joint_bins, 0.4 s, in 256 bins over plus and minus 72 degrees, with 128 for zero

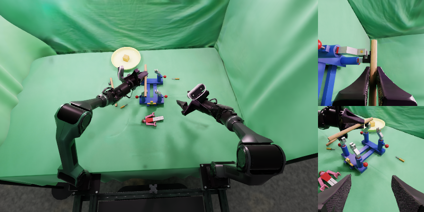R joints -3 79 -30 -80 -37 53, 325 -180 151, 65 57 -51, 66 -75 0, 69. L joints -23 121 -68 33 -44 -106, 480 9 135, 64 -75 -17, 0 -22 98, 12. Camera -89 -36 883, 45 -2 -89, -3 -100 1

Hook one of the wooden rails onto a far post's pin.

128 128 128 128 128 128 177 128 129 127 128 128 128 1
